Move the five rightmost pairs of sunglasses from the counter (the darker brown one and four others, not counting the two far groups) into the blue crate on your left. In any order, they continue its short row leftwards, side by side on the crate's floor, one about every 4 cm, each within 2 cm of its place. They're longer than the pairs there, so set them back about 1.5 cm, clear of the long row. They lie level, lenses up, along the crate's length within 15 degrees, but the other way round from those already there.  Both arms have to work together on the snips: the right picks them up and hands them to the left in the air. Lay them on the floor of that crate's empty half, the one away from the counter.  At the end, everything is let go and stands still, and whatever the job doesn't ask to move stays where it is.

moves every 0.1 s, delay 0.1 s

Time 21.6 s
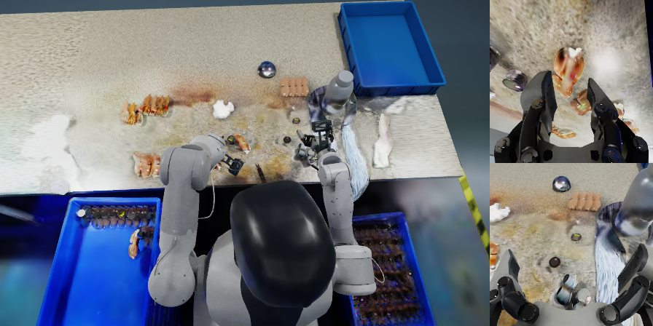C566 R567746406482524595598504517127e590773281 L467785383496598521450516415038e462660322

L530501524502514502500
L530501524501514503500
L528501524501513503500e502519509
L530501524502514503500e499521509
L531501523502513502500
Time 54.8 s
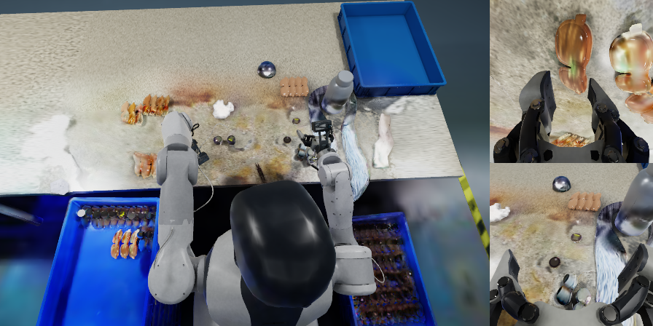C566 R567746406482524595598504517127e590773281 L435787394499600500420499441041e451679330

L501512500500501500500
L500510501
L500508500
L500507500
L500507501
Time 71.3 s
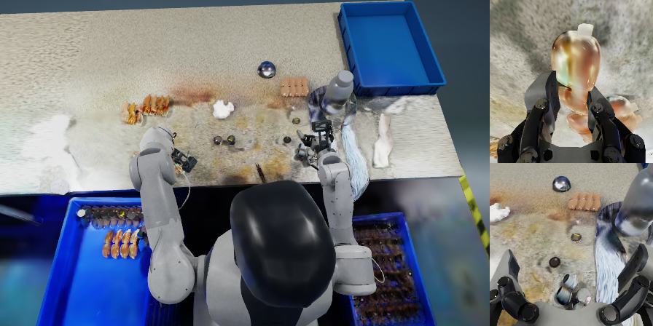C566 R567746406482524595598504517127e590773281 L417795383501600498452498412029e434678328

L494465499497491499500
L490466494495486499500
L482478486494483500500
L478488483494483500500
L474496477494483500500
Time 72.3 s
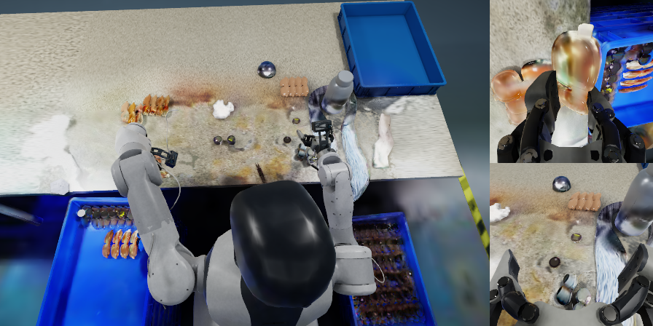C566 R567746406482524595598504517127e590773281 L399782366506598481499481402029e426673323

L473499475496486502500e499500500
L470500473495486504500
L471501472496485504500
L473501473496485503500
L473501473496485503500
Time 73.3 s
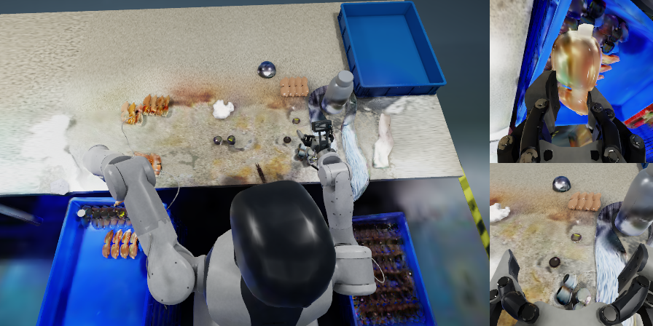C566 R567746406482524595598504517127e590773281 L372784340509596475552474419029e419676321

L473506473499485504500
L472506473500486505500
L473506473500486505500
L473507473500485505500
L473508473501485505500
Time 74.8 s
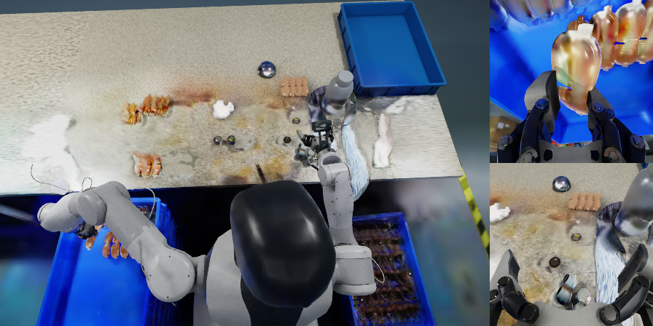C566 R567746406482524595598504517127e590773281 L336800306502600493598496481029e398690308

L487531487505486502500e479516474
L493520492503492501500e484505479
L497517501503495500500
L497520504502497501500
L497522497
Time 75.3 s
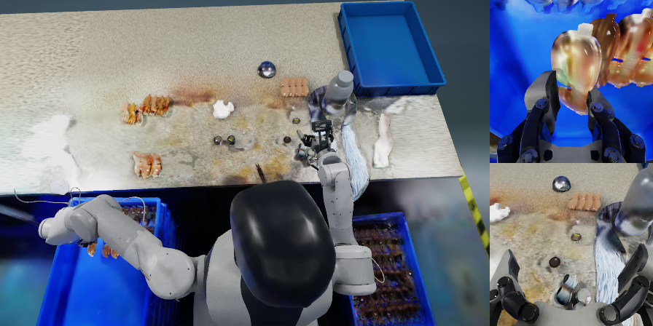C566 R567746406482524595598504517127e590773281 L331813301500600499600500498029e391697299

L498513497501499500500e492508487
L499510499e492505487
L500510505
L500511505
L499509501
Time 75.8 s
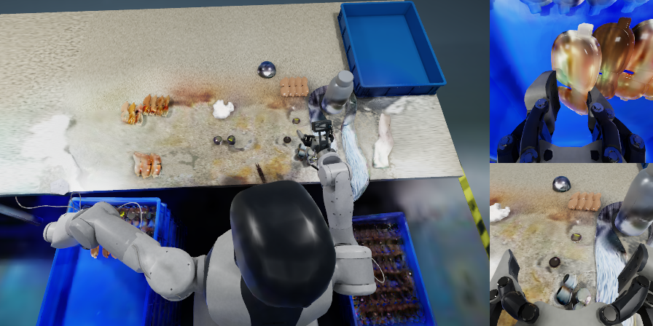C566 R567746406482524595598504517127e590773281 L331818300500600500600500499029e389702296

L500507500
L500507501e497504493
L500507501e496504492
L499506503
L499504502
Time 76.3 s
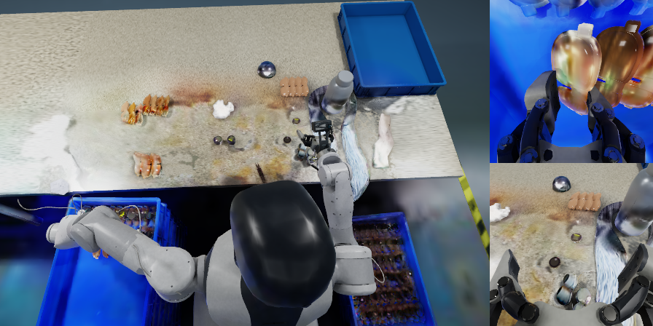C566 R567746406482524595598504517127e590773281 L331822300500600500600500499029e389705294

L499502501
hold
hold
hold
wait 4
R490505495494500498494 L500500500500500500514
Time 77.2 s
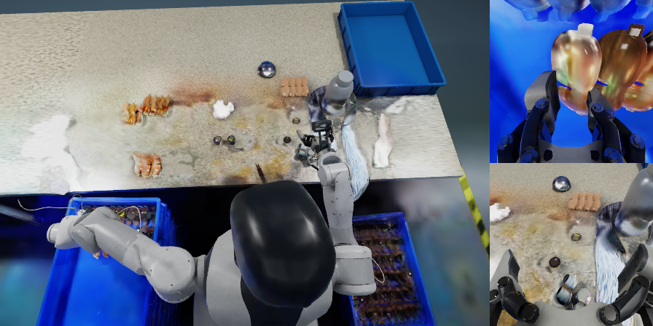C566 R567746406482524595598504517127e590773281 L331823300500600500600500499029e389706293

R481510490488500496494 L500500500500500500509
R472508488485498495487 L500486500500500500506
R469508487484498495491 L500472500
R472505489487498496486 L500463502502501499500
R476504491489498496491 L501462502504502499500e491457481
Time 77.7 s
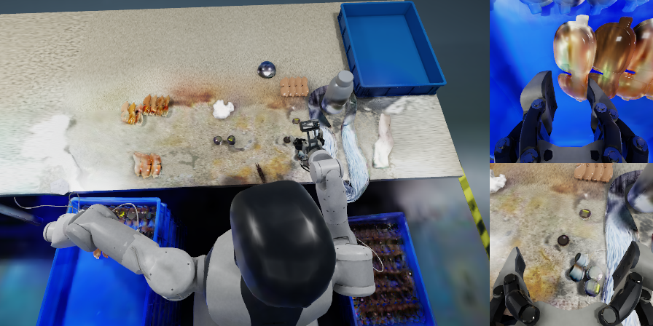C566 R558752400485548586598500518112e589771288 L331816300500600500600500498038e388699293

R480505492489499496494 L501462502505502498500e491458476
R486503496494499498500e505492514 L503477506505500498500
R482505494492499498492e520484521 L509480511505501499500
R478511489485499495492 L516476511505503498500
R471511487483497493486 L522476517505504498500
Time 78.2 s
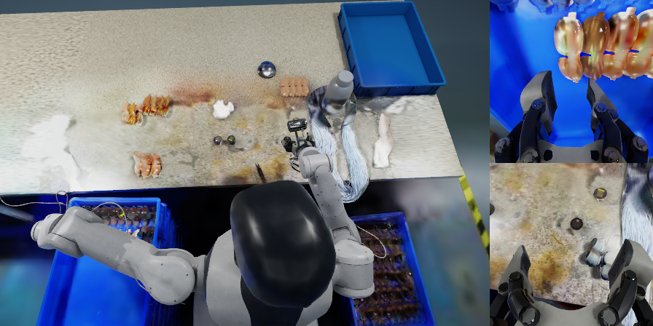C566 R544757394483567573598502521099e594760302 L334800303503600508600497493038e387683288

R483512489484499489490e551408553 L524482518505504498500
R481512490484498490486 L528487520505504498500e507477499
R480510492484498491491 L528489519505503498500e507479498
R479512491483498493487 L529489522505503498500
R480513492484498493491 L528490521504503499500
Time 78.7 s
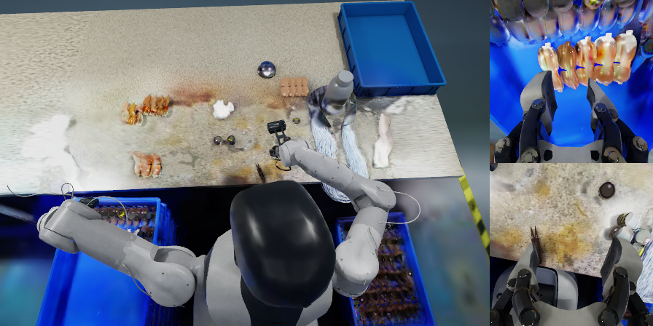C566 R532764386491588547597497525079e606728323 L347793313507599516599496486038e391671289

R481515492484498494486 L529490520504503499500
R480517492484498494491 L529490520505504498500
R481520492484498495487 L529490520505504498500
R481522492484498495491 L528491520505503499500
R482525492483499495487e464486512 L529490521505503499500
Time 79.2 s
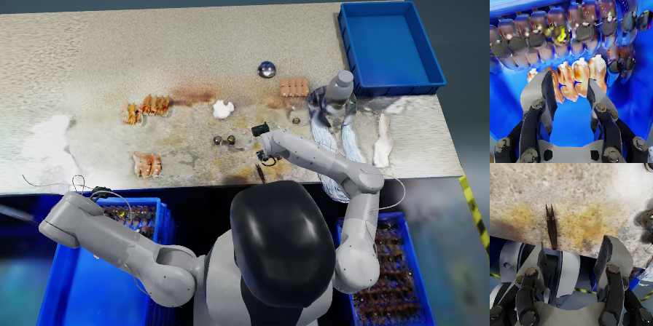C566 R523773381496598521595497530061e594716332 L359789323509597522598495480038e395664291

R483526492483498495491 L530490522505503498500
R487526495484498495487 L529490523505503498500
R487527494483499496491 L529490522505504499500
R494516499491500497495 L529490522505504499500
R501505503 L530490522505503499500
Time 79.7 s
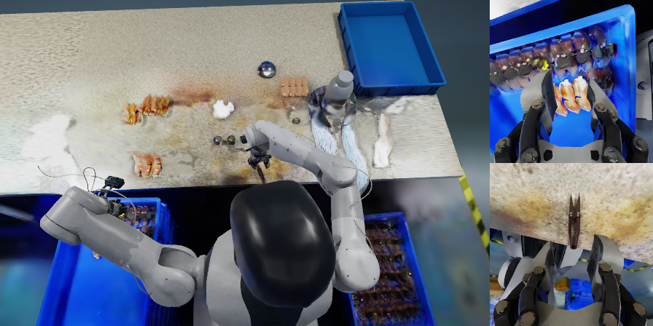C566 R514786376503599490594500534043e575711336 L374784335513595530596496474038e400657292

R502500502e498487501 L530490522505503499500
Re498485501 L530490521505504499500
R504499504 L529491521505504499500
R502499502 L529491522505503499500
L530490522505503499500
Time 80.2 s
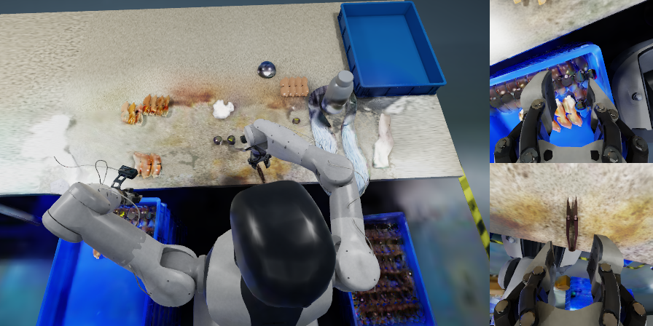C566 R514786377504599490594500534043e573708336 L386780344515592536595497469038e404653293

Re496485500 L530490521505504499500e503495497
Re495483500 L519494513503503499500e500497496
R504499504 L516495512503502499500
L516495512503501500500
R499500498 L519494513503502499500
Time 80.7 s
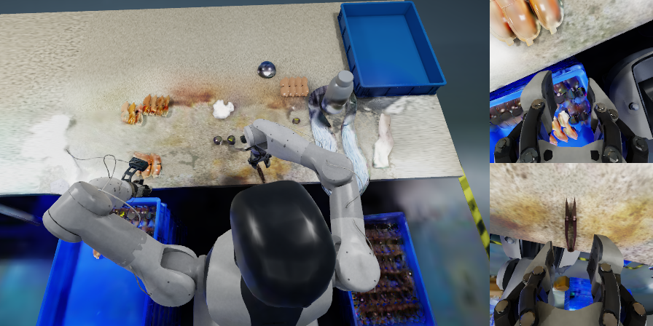C566 R515786377504600491594499534043e572705336 L397776353517589542594498465038e405651293

R499501499e495487500 L512496508
Re494485500 L509497506502501500500
R503499503 L509497506
L510497506502501500500
L507497505
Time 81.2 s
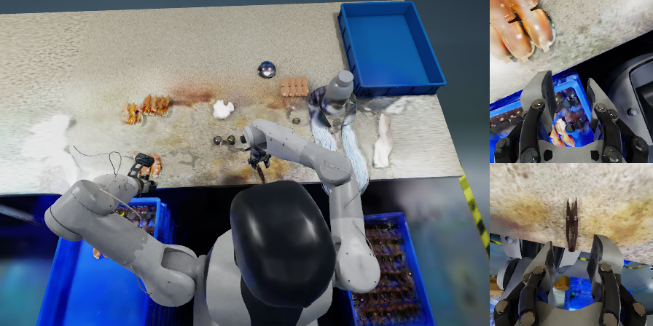C566 R514786377504599491594499534043e571702336 L402775357518588544593499463038e407651293

L507498504
Re495489499 L506498505501501500500
Re494488499 L506498504
R503500502 L506498503501501500500
L504499502
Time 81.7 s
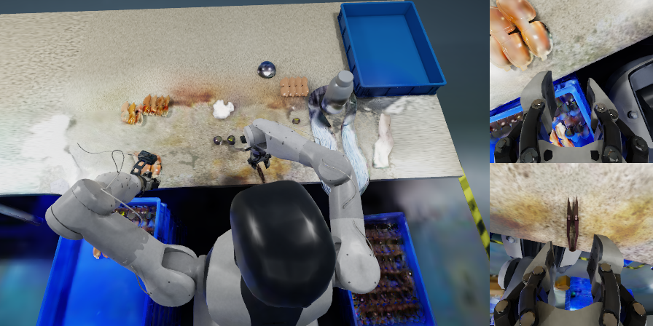C566 R514786377504600491594500534043e570699336 L405774359519587546592500462038e407650294

L502500501
hold
hold
hold
hold
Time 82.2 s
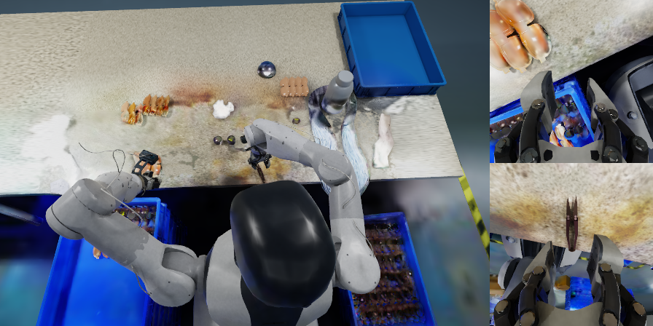C566 R515786377504599490594500534043e570699336 L405774359519587546592500462038e407650294

hold
hold
R500507501
R500514502
R501516501
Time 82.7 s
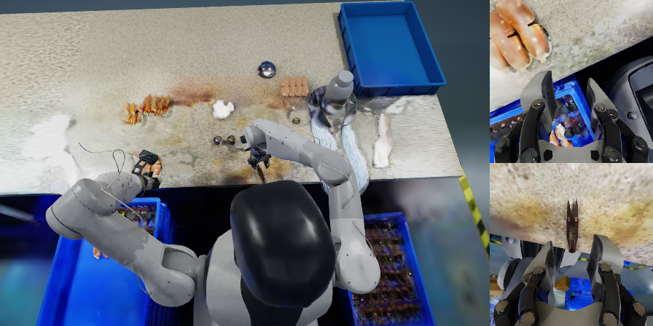C566 R514788377503600491594500534043e569700336 L405774359519587546592500462038e407650294

R501514500
R501511499
R501510499
R501509499
R501509499e496500500
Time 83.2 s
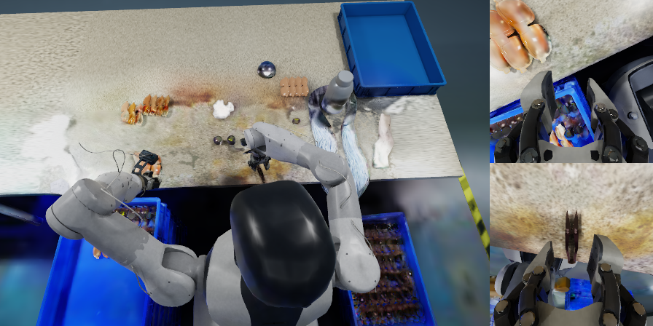C566 R515793377503600491594500534043e568703336 L405774359519587546592500461038e407650294

R500509499e495499500
R502507501
R502503501500501499460
R501501500500501500460
R500501499500501500470
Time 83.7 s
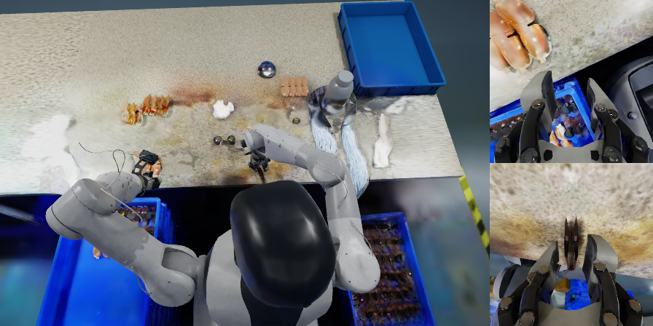C566 R514796377504600491594500534012e567703336 L405774359519587546592500461038e407650294

R501501499500501500490
R501501499500500500490
R500501499499500500490
hold
hold
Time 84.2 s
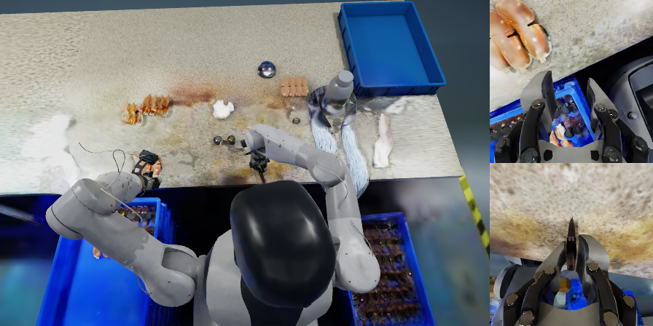C566 R515795377503599490594500533012e567703336 L405774359519587546592500461038e408650294

hold
hold
R500490500500501500490 L512499501502501499500
R500479500501503500490 L524498502503502499500
R500472502502510502490 L534498502504504499500
R500471503503516503490 L537497503504504499500
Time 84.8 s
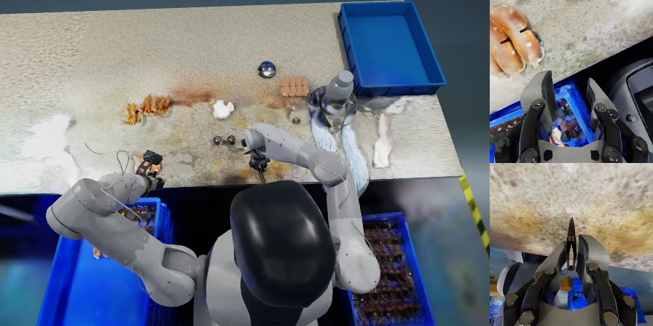C566 R515790376502600490596500527012e569700336 L413773360521585549591501459038e408650294

R497473503503518503490 L538498502504504499500
R493473503503518504490 L538497502504504500500
R488478504503518504490 L538498501504504500500
R485482504503518504490 L538498502504504499500e498503502
R482487503502518504490 L537499501504504499500e496505502
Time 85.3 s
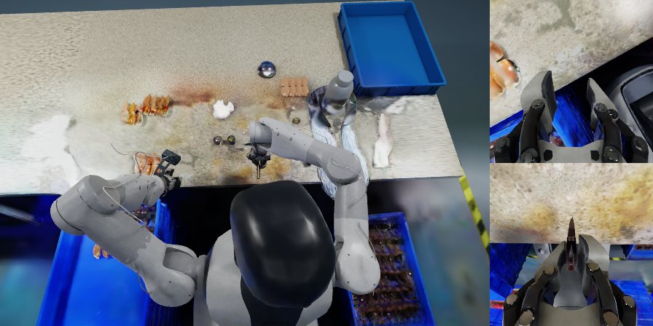C566 R511780378495600496600505494012e574695335 L431772362524581554588505454038e411649296

R482491503501518505490e483468495 L538498502505504499500
R486492508503519502490e478466493 L539498501504504499500
R486492511503520501490 L538499501504504499500
R482493509502519502490 L538499502504504499500
R480494509502518503490 L538499501504504499500
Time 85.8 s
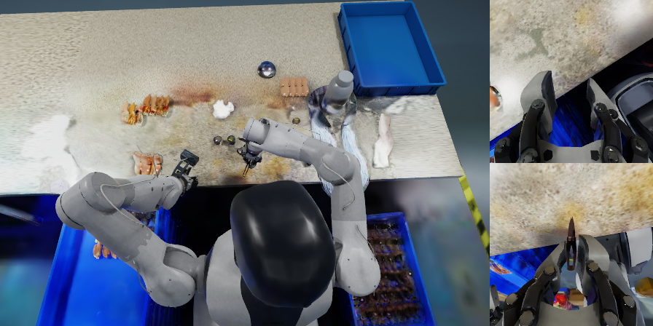C566 R500777378485599499591513461012e567686333 L449771363528576559586508449038e411652300

R479494508501518503490 L538498501504504500500
R478494507501518504490e483494496 L538499500504504500500e502511513
R488495506501510502490 L538499501504504500500e501513514
R498497505 L538499501504503499500
R500497503 L524499500503502499500
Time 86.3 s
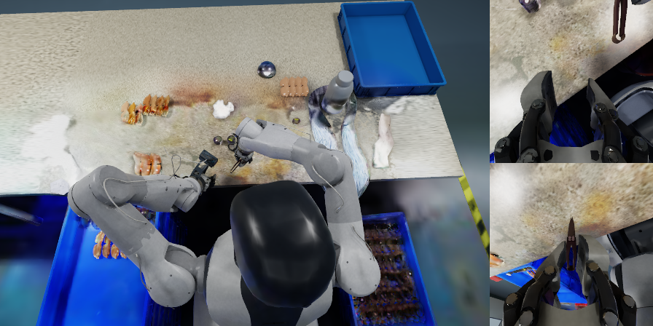C566 R492776380481598503579517442012e561684332 L467770365531571564583513445038e414656306

R499498501e488487494 L521500499502503499500
R499498501e486485492 L520500501502502500500
R503497505 L523499501503502500500
R500497502 L514500501
R499498499 L511500500
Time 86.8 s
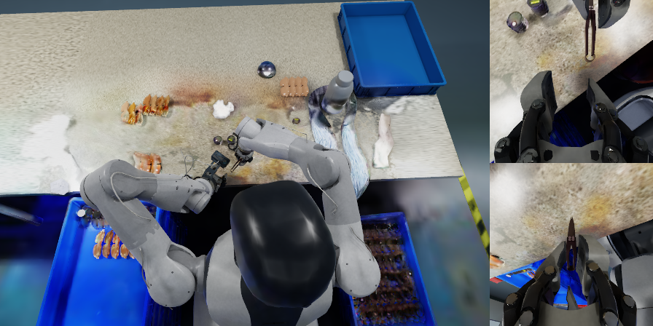C566 R492776380482598503580517442012e558681330 L475770365533568565581515443038e417658311

Re489491494 L510500501501501500500
Re488490494 L511499502
R502500502 L508500501501501501500
L507500502e499506503
L507500501501500500500e498506503
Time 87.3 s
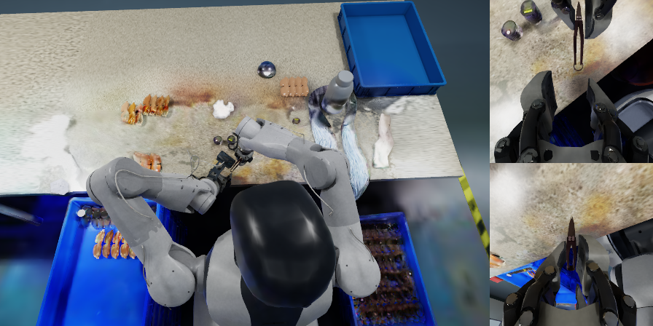C566 R492775380481598503580517442012e556679329 L481770365534567566580517442038e419660313

L507499502
Re492495496 L507500501501501500500
Re492495496 L504500501
R501500502
hold
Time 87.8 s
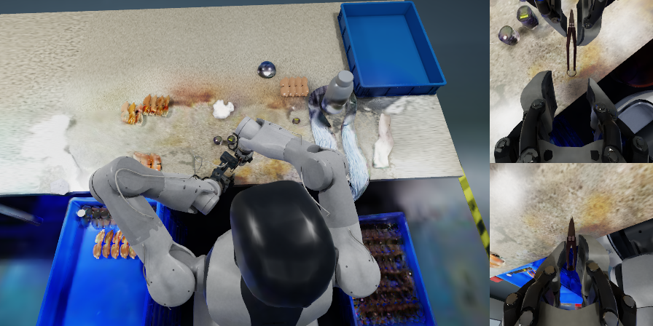C566 R492775380481598503580517442012e554678328 L483770365535566566579517442038e419661315

hold
hold
hold
hold
hold
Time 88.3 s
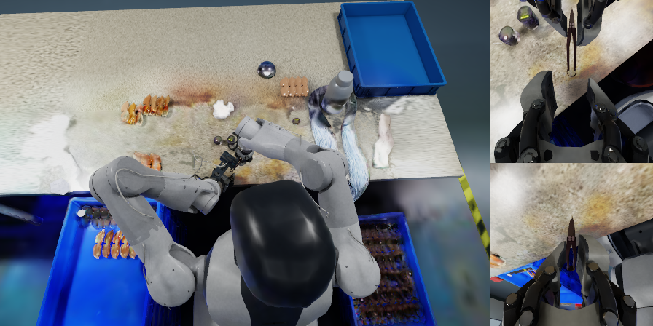C566 R492776380481598503580517442012e554678328 L483770366535566567579517442038e420662315

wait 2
L503505506
L506510510
L506511510
L505509508
L504507507
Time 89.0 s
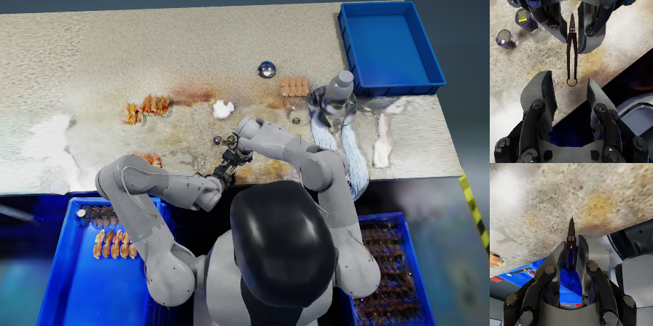C566 R492776380481598503579517442012e554678328 L485773370534566567579518442038e422664318

L504506505
L503506504
L503505504
L502505504
L503505504
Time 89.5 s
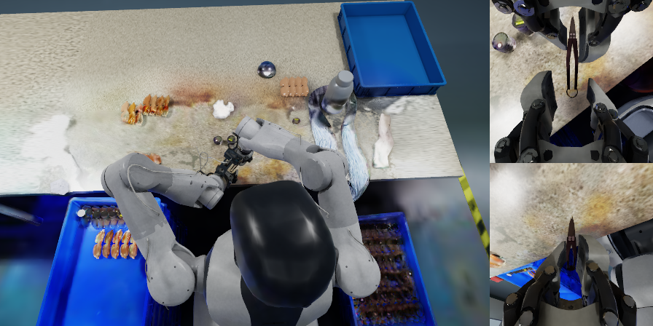C566 R492776380481598503579517442012e554678328 L486775372534566567579518442038e424667320

L502504503
L501502501500500499462
L500501500500500499462
L500501499500500500475
L499501500500499500488
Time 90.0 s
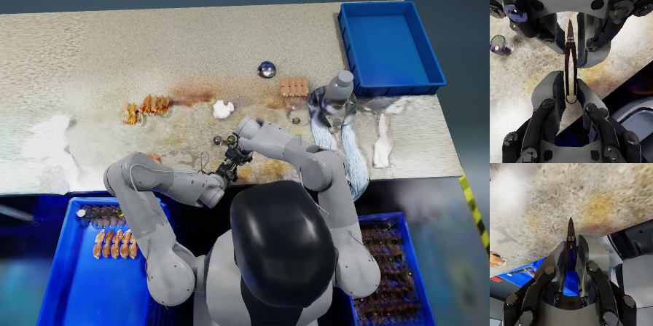C566 R492776380481598503579517442012e554678328 L487776373535566567579517441013e424668321

L499501500500499500488
L499501499499500500488
hold
hold
hold
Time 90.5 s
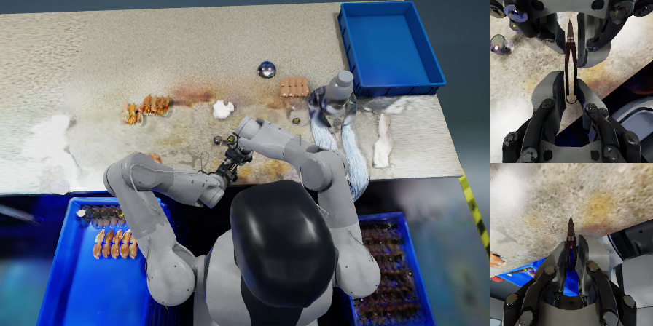C566 R492776380481598503579517442012e554678328 L487776373535566567579517442012e424668321

hold
R501500500500500500536
R501500500500500500536
R500500500500500500529
R500500500500500500509 L502499501
L502499501
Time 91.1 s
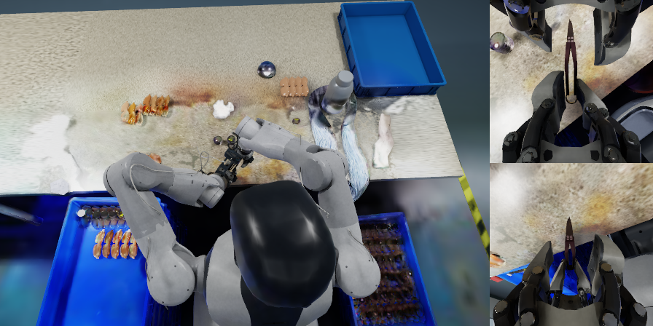C566 R492776380481598503580517442046e554677328 L486777373535566566580517442012e423668320

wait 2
R504491504 L493500491
R508482509 L485500481
R514478512503498498500 L477502474
R519480511506496495500 L474502474500500502490
R523484507507494491500 L469502477498505507490
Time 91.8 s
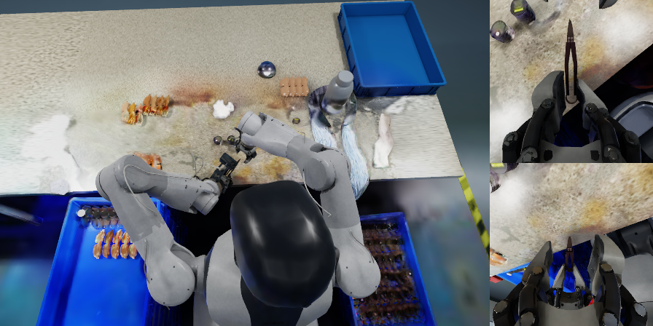C566 R497769384485599506582516445046e555674326 L479776365535566567579518441012e420665317

R526487505509492489500 L468502480496509511490
R528489503509491488500e495478485 L464501486497509513490e498476483
R528490502509490487500e493479484 L464501486497510512490e497480484
R529490503508491486500 L463502487497510511490
R528491503507492487500 L462501488497510511490
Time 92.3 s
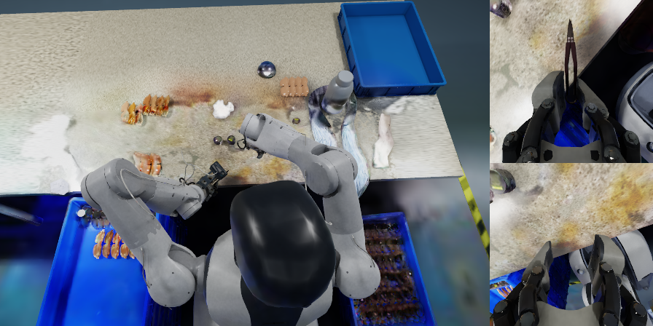C566 R510764386502598519591506459046e555665321 L466777357533575557564526428012e419657310

R516495501504495493500 L462502487497510511490
R505498500501498498500 L462501487497510511490
L463502487496510510490
L463501489496511510490e504489492
L462501489497511510490e503492493
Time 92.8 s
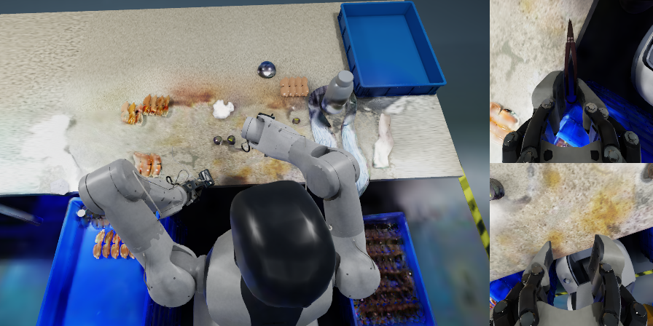C566 R516762387509597524594500465046e554662318 L449779349530584545542530415012e423648306

Re494499497 L462500489497511509490
Re494498497 L463501488496511509490
L463501489496511509490
L464502487496512508490
L463502486496513508490
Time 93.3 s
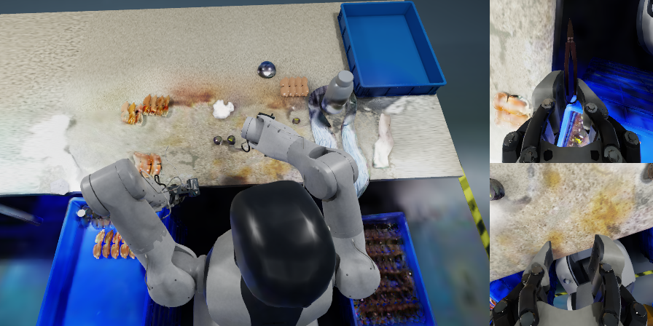C566 R516762387509597524594500465046e553662318 L430779342525592531515528405012e426646305

L463503485495513508490
L464503484495513507490e499503503
L465503483495514507490e497504503
L466503483494514506490
L467503482494514506490
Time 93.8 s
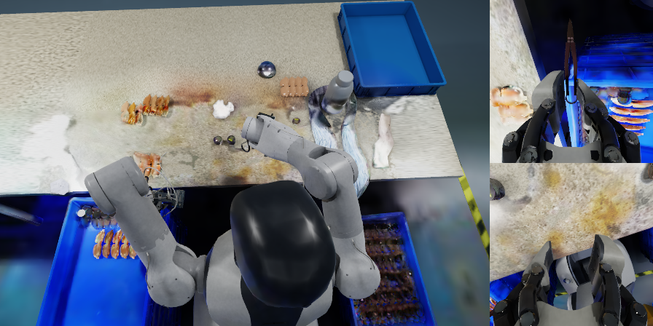C566 R516762387509597524594500465046e553662318 L414781334521596517486520403012e427647307

L466504481494515506490
L467504479494515505490
L468504479493515505490
L469505477493515504490
L470505477494515504490
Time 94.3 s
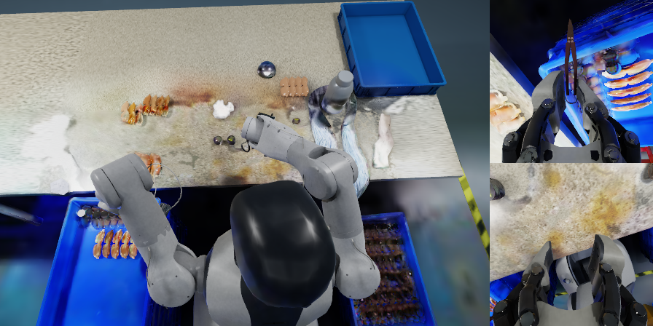C566 R516762387509597524594500465046e553662318 L399782323515599500458507410012e427652311

L471505475494513503490
L473505474494513502490
L474506472494513502490
L475506472493513502490
L477506471493513501490
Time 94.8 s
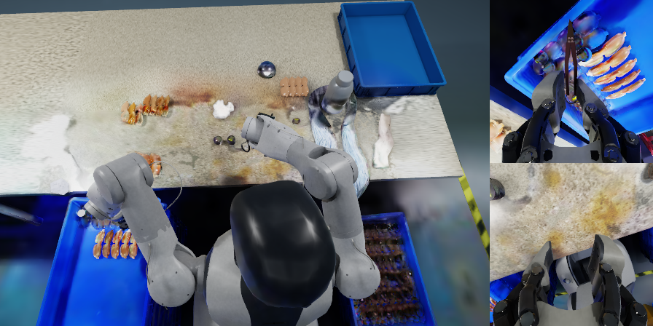C566 R516762387509597524594500465046e553662318 L387785311510599488438497421012e425657315

L477507470493513501490e491514504
L479507468493513500490
L481507469493513500490
L482507467493513500490
L484507466492513499490
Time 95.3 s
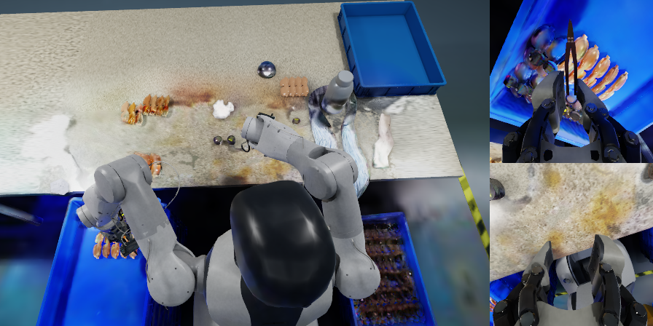C566 R516762387509597524594500465046e553662318 L376788295505596473419488443012e421665318

L485507466492512498490
L484508467492512498490
L484508466492512498490
L485508466492513498490
L485508466491513497490
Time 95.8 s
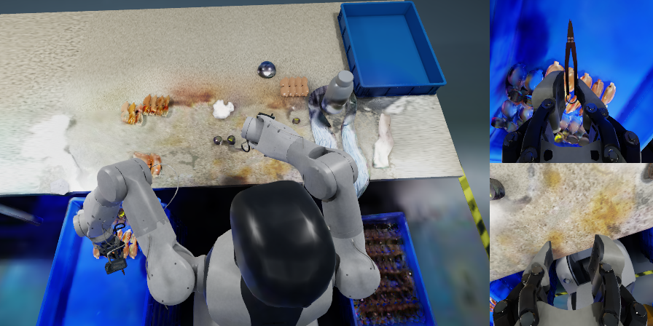C566 R516762387509597524594500465046e553662318 L369792279500591459407485465012e418675320

L486509466491513496490
L486511467490514495490
L487513468489515495490
L488517471491513495490
L489520472492510496490
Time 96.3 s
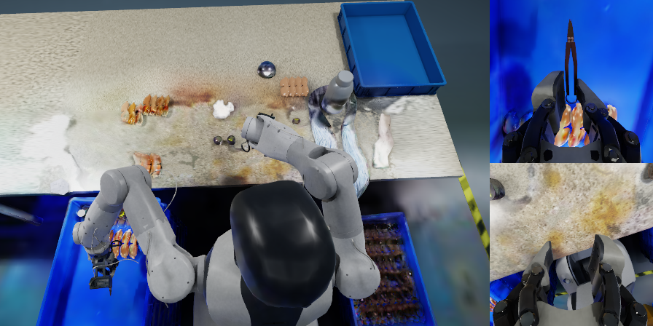C566 R516762387509597524594500465046e553662318 L362798263495583445401489492012e414687320

L491525476492510495490
L493529480491511494490
L497520489495506497490
L498518492495505497490
L497519492495506497490
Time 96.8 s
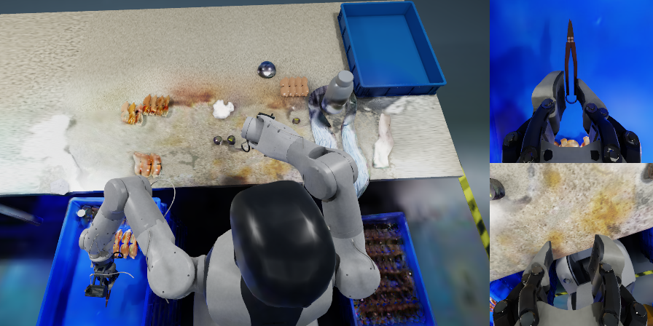C566 R516762387509597524594500465046e553662318 L359808255492577437400496507012e410701319

L499521492495506496490
L499513494496504498490
L499511497
L500511498
L500511499
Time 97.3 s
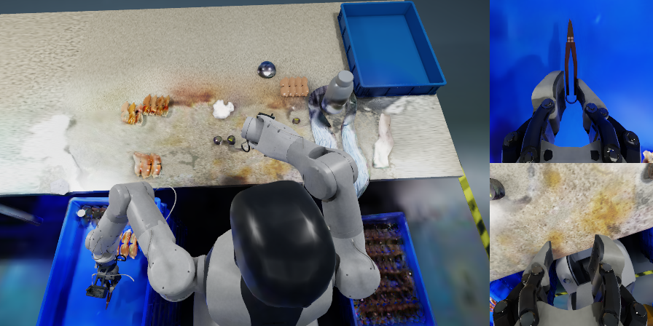C566 R516762387509597524594500465046e553662318 L358816253491574433401499513012e410709317

L500508498
L500507498
L500507498
L499507499
L499506499
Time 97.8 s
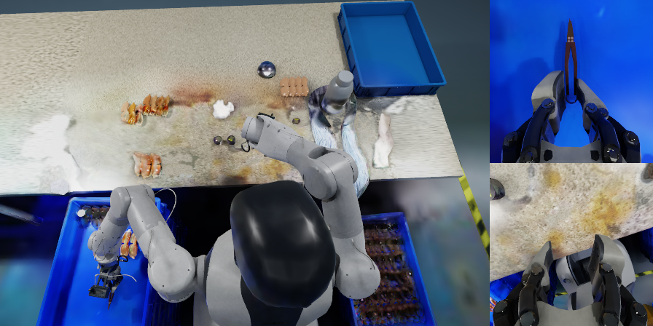C566 R516762387509597524594500465046e553662318 L358820253491574433401499513012e409712316

L500504499
L501502498
L500500499
hold
hold
L500500499500500500534
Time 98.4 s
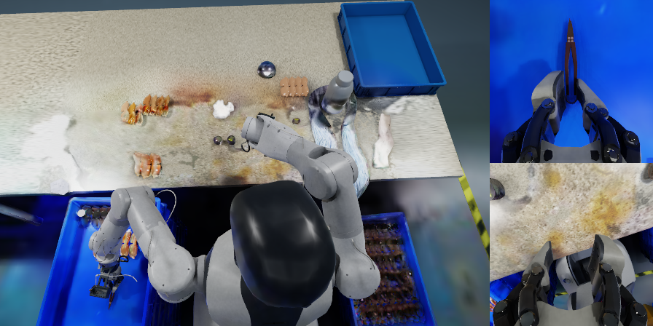C566 R516762387509597524594500465046e553662318 L358821252491574433401500514012e409713316

L500500499500500500534
L500500499500500499528
L500500499500500499509
hold
hold
